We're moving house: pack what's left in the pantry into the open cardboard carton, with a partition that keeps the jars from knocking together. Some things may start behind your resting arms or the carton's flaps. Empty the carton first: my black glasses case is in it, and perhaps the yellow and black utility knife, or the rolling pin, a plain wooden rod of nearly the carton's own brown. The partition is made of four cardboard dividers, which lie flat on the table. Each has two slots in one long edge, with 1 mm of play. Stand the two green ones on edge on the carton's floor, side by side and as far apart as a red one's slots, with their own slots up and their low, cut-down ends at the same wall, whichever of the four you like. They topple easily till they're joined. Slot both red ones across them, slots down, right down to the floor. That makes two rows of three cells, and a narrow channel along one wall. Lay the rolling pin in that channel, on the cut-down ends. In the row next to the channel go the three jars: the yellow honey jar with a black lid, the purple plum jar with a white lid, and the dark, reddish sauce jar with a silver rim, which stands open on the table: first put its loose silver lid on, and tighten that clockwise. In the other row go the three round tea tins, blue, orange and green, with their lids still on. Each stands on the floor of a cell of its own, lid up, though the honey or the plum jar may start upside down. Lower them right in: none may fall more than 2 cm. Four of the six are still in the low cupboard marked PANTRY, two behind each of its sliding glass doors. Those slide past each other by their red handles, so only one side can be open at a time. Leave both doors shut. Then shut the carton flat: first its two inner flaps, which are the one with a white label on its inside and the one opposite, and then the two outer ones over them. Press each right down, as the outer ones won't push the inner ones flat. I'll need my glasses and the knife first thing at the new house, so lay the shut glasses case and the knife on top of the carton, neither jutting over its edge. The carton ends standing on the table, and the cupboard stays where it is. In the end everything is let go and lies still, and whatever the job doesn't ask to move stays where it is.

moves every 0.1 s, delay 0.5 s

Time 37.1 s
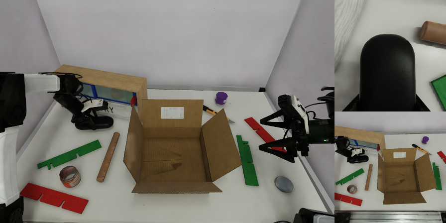C542 R564602342415543531465499406095 L426662405548587508513502401060

L495504502500497498490
L495502502500497498490
L495501503501497498490
L495500503501497498490
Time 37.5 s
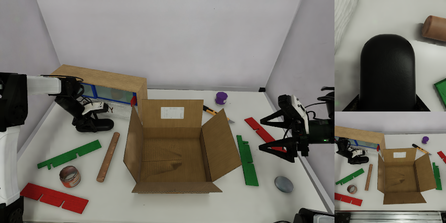C542 R564602342415543531465499406095 L426665404548587507513501401060

L495500503501497498490
L495500503501497498490
L496499502501497498490
L497499502
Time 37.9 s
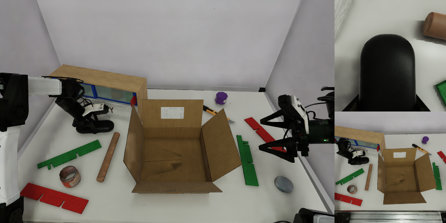C542 R564602342415543531465499406095 L426666404548587506513500401060

L497499502
L497499502
L498499502
L498499501
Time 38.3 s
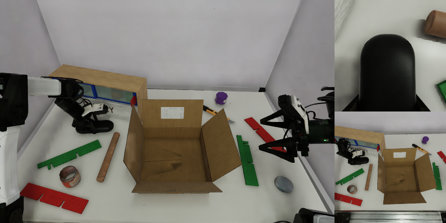C542 R564602342415543531465499406095 L425666404549587507514500401060

L498499501
L498499501
L498499501
L498499501
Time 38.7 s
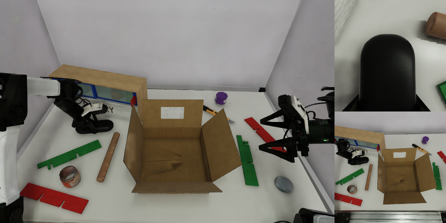C542 R564602342415543531465499406095 L425666404551586507516499401060

L498499501
L498499501
L498499501
L498499501
